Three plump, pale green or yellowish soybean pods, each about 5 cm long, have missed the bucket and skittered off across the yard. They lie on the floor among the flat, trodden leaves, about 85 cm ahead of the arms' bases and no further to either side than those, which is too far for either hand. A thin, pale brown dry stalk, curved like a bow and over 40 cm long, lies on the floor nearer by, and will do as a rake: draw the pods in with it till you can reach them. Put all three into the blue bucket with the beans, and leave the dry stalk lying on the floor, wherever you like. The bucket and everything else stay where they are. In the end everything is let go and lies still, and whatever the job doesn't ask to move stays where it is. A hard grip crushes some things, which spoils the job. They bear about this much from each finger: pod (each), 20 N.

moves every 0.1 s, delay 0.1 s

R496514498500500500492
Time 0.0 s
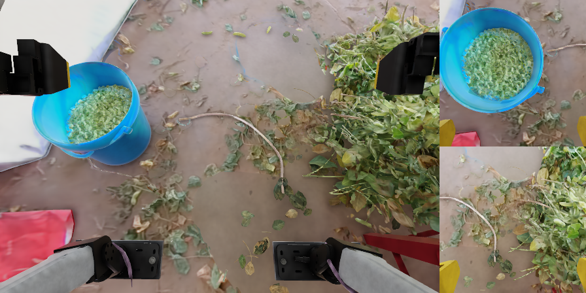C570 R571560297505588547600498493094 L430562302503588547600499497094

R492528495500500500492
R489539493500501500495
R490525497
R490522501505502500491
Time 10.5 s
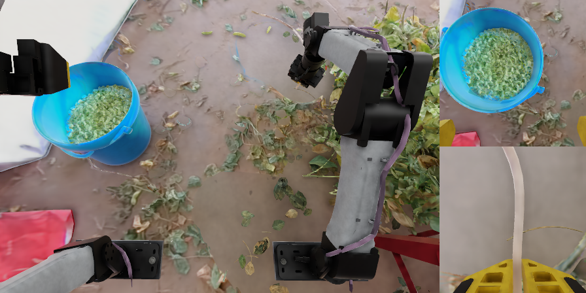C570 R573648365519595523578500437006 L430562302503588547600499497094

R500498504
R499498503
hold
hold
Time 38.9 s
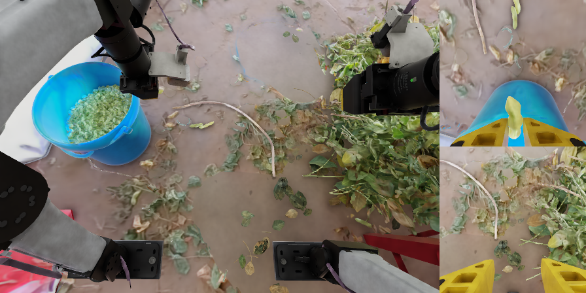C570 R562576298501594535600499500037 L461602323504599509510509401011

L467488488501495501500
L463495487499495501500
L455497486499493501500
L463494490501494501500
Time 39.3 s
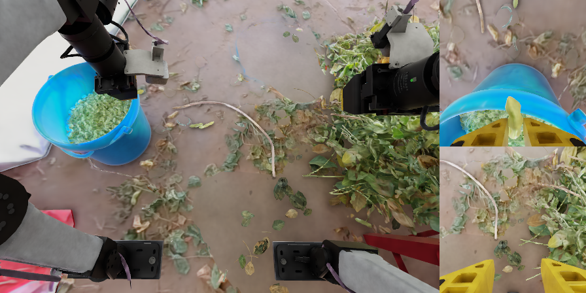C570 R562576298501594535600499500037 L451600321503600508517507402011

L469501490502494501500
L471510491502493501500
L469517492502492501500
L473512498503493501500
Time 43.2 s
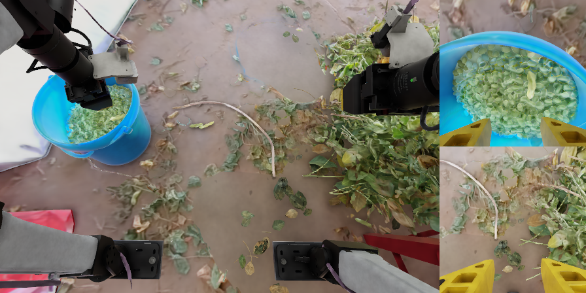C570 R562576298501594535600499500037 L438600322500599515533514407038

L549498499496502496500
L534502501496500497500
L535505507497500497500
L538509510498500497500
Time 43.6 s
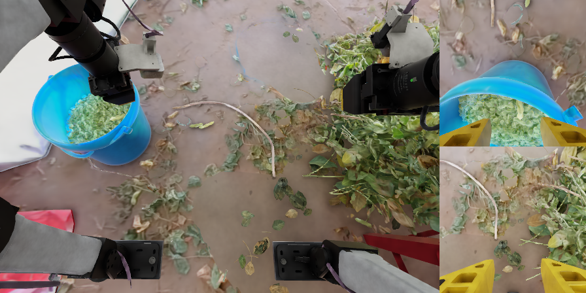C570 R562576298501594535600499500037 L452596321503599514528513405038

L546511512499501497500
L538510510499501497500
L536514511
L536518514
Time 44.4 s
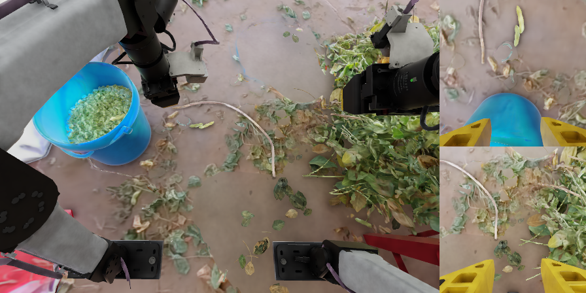C570 R562576298501594535600499500037 L473605323505599511526509404038

L531536515497494500500
L526530513497495500500
L524533511498495500500
L521534511498495500500
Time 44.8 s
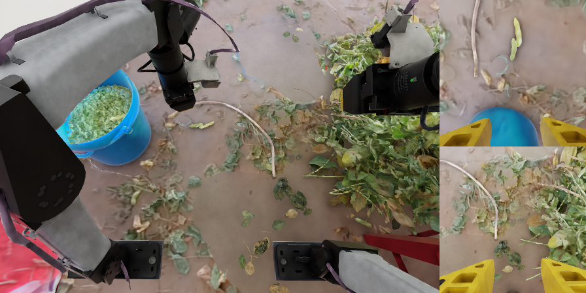C570 R562576298501594535600499500037 L480614325504600507530506405038

L523541511498495501500
L520537508497496501500
L520539507497496501500
L519539508497495501500
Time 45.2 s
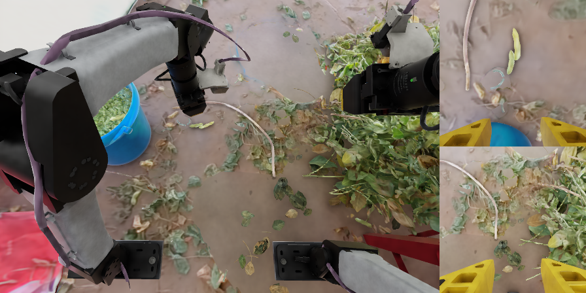C570 R562576298501594535600499500037 L484623327503600505534503406038

L521545509496495501500
L518539507497496501500
L518539506497496501500
L518539506498496501500
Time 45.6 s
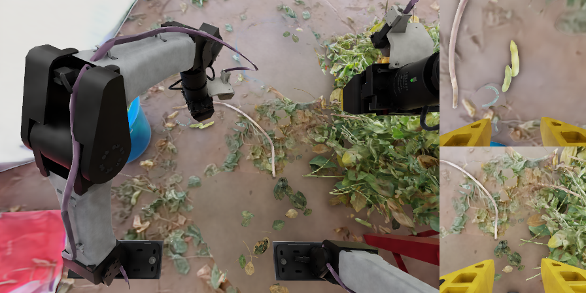C570 R562576298501594535600499500037 L488635329502600501539500408038

L519544507497496501500
L516541504497497501500
L512537503
L509530503
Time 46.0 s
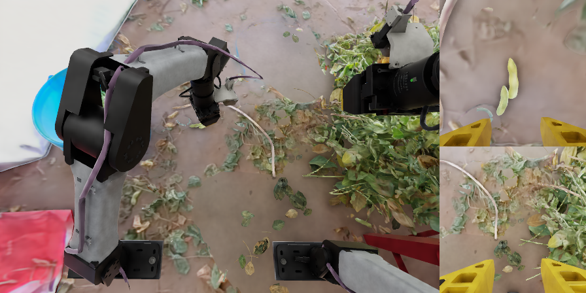C570 R562576298501594535600499500037 L491645330500600498542498409038

L508529503
L507530500
L505530497
L504529495
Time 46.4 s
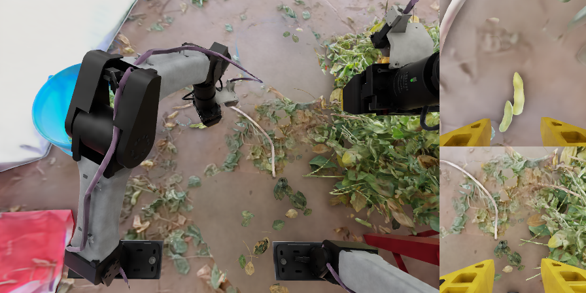C570 R562576298501594535600499500037 L493650332502600501543500410038

L504527494497501501500
L504526494497501501500
L504526493497501501500
L503526493497501501500
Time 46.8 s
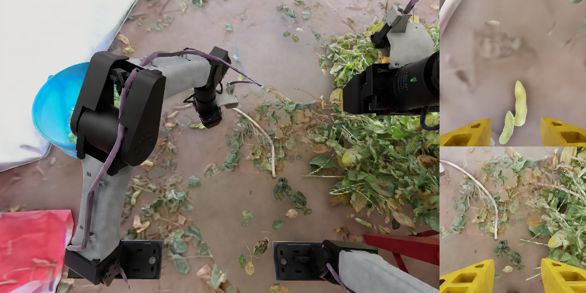C570 R562576298501594535600499500037 L493653332502600501543500410038

L503524492497501501500
L503521492496501501500
L503518492496501501500
L503517492496501501500
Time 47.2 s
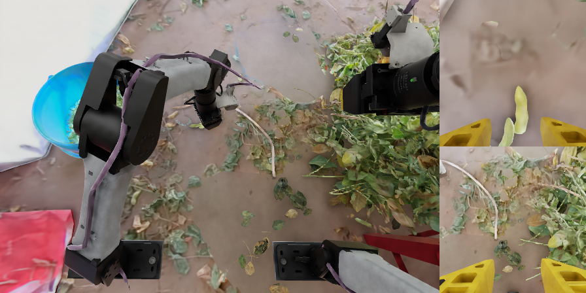C570 R562576298501594535600499500037 L493655332502600501543500410038

L503516493497501501500
L503516493497501501500
L503514493497501501500
L502508495
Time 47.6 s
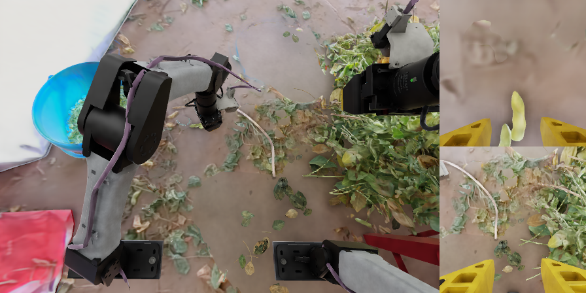C570 R562576298501594535600499500037 L493658331501600500543499410038

L502502498
L501498501
L500498501
L501498501
L500498501
L500498501
L500498501
L500498501
L500498501
L500498501
L500498501
L500498501
L500498501
L500498501
L500498501
hold
L500498501
hold
L503499503
L505499505
L506499507
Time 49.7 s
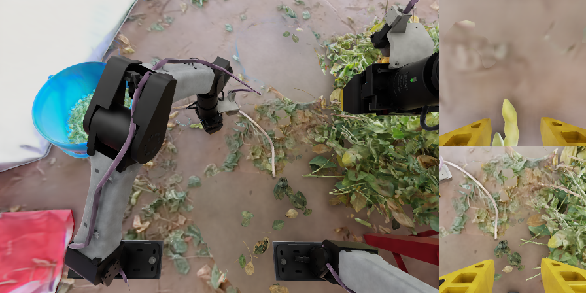C570 R562576298501594535600499500037 L494659331501600499542498409038

L504503503
L500508497497499501500
L498512492496500502500
L498513492496500502500
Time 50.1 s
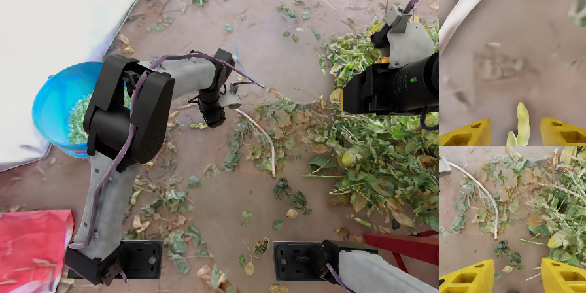C570 R562576298501594535600499500037 L496656334503600502542500409038

L498513493496500502500
L498512493497500502500
L499510494497500502500
L500505496
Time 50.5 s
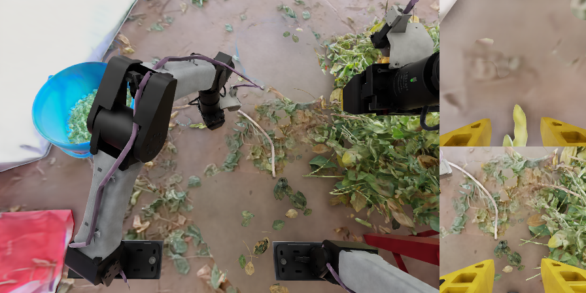C570 R562576298501594535600499500037 L495658333502600499543499410038

L500502498
hold
hold
hold
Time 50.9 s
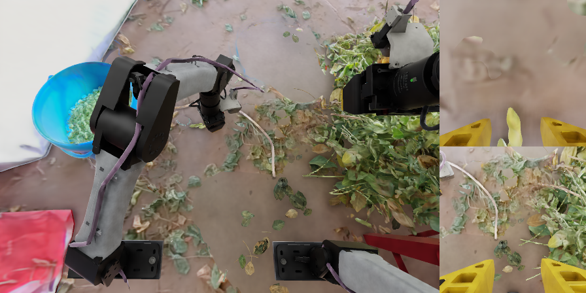C570 R562576298501594535600499500037 L495660332501600498542498410038

L500499501501500500472
L500499501501500500472
L500499501501500500484
L500500501
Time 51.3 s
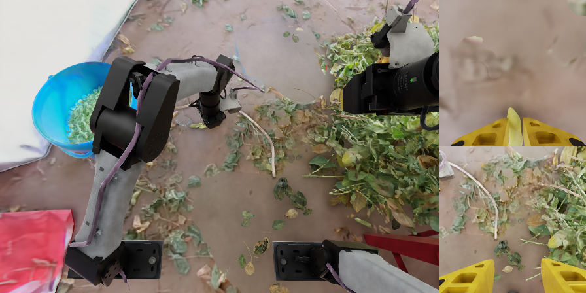C570 R562576298501594535600499500037 L495660332501600498543498410010

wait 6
L499500501500500500506
L499499500500500500506
hold
hold
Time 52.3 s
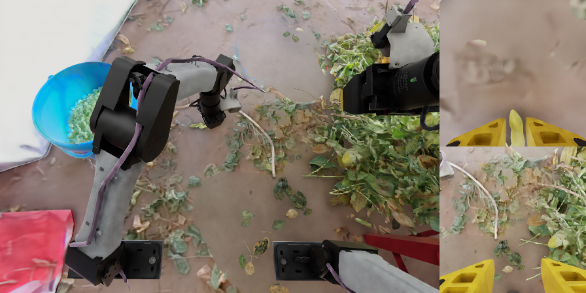C570 R562576298501594535600499500037 L496660332501600499543498410015

hold
hold
L499499499499500500494
L499499499499500500494
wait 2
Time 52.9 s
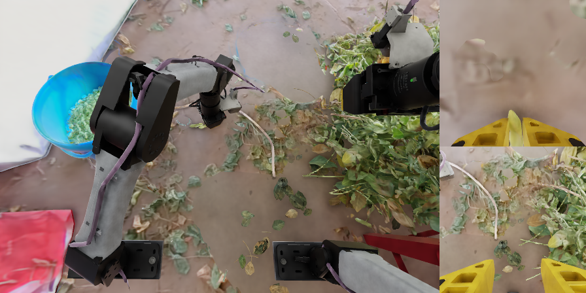C570 R562576298501594535600499500037 L495660332501600499543498410010

hold
hold
hold
hold
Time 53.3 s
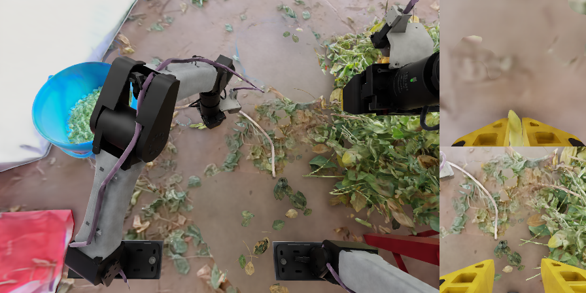C570 R562576298501594535600499500037 L495660331501600498543498410010

L501499501
L501499502
L501499502
L502499502
L502499502
L502500501
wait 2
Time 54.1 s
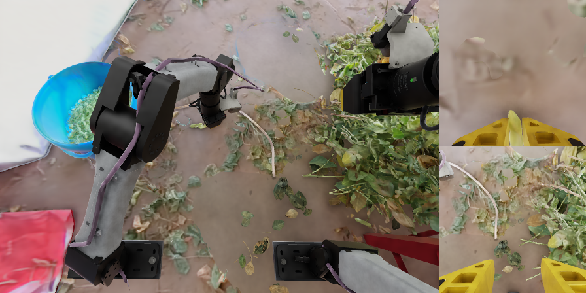C570 R562576298501594535600499500037 L495659332501600498543498410010

hold
L499477500502498499500
L498454500504496498500
L493432499505495498500
L489416498507494497500
L481415496507493497500
L471424491505492498500
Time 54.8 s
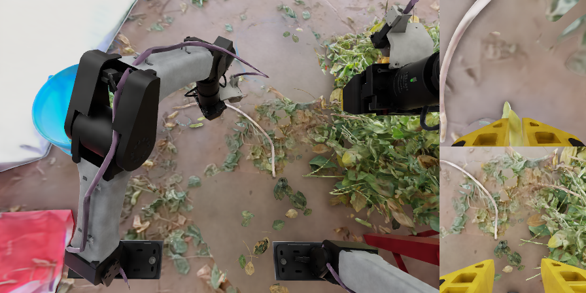C570 R562576298501594535600499500037 L495641333504600504545502411010

L461434486503492499500
L457439484502492500500
L455440483503493500500
L456438484504494499500
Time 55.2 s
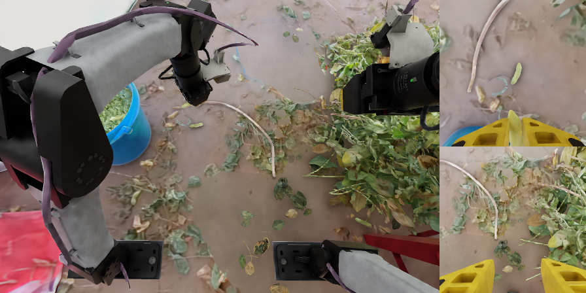C570 R562576298501594535600499500037 L485619331507599510552505415010

L469458486502497500500
L482478489
L494495493
L498500496
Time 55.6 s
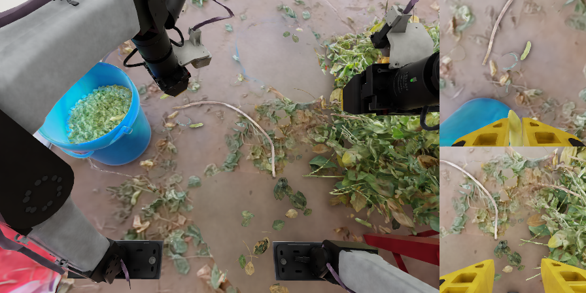C570 R562576298501594535600499500037 L475606329507599514557507418010

L499499498
hold
hold
L481487498500497500500
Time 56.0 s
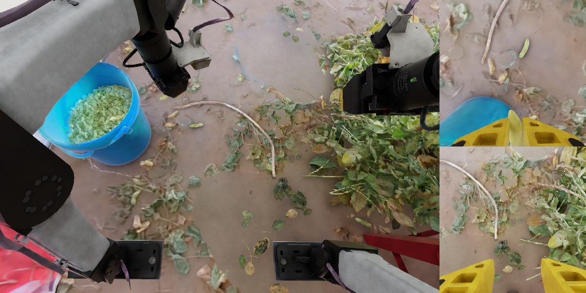C570 R562576298501594535600499500037 L475606328507599513556507417010

L462475496499495501500
L451472495499493501500
L447471496501493501500
L453476495501495500500
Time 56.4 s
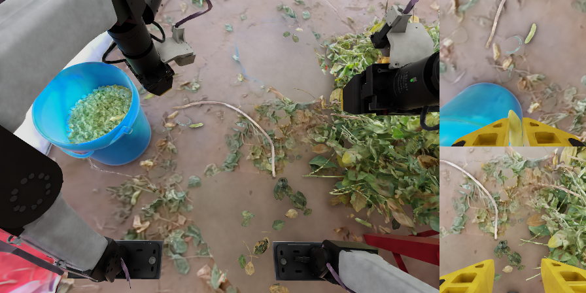C570 R562576298501594535600499500037 L465602327505599511561505421010

L457484494500497500500
L457490495500497500500
L456493495500497500500
L457497494500496501500
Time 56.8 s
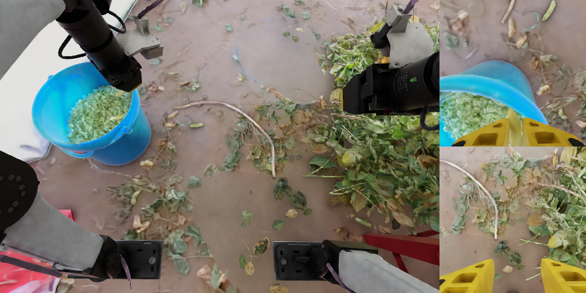C570 R562576298501594535600499500037 L449598327504599511565506425010

L457501493499496501500
L458504493499496500500
L461513495499496501500
L466522496499496501500
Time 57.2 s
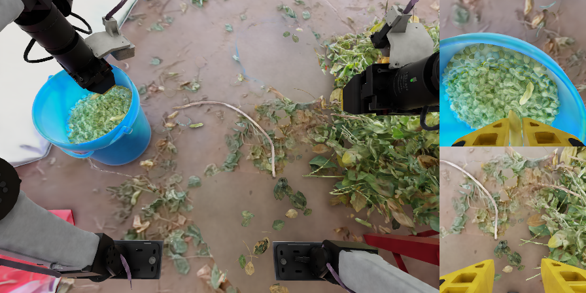C570 R562576298501594535600499500037 L435600325502600509570505429010

L472526498500496501500
L480519502502497501500
L486518506503497501500
L491518507503498501500
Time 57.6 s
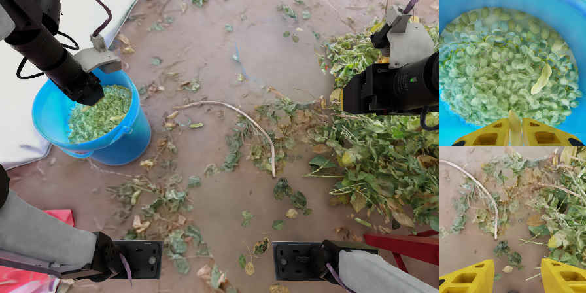C570 R562576298501594535600499500037 L426607323502600506573502432010

L493520505502498501500
L492519505502497501500
L492516505502497501500
L493514505501497501500
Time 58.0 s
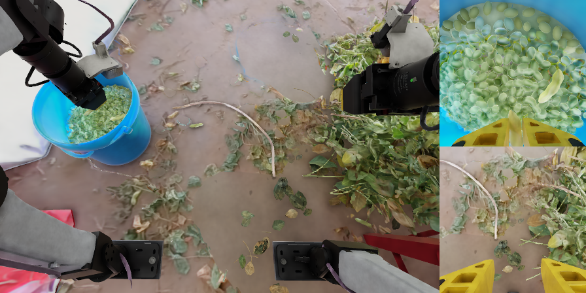C570 R562576298501594535600499500037 L425612323502600507574503433010

L494514504
L494514503
L494516502499497501500
L494516502499497501500
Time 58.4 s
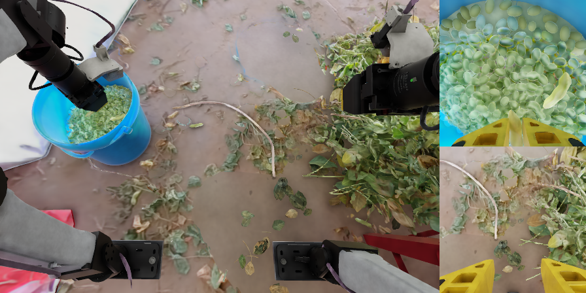C570 R562576298501594535600499500037 L425614323501600508574504433010

L494514502499497501512
L495513501499497501512
L495511501499497501508
L495510501499497501500
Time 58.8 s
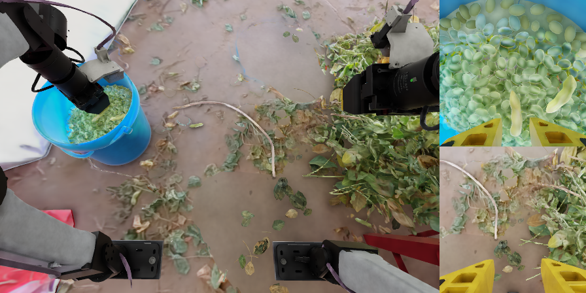C570 R562576298501594535600499500037 L424616323501600508575504433021

L495509501498497501500
L495508500498497501500
L496508500
L497505500
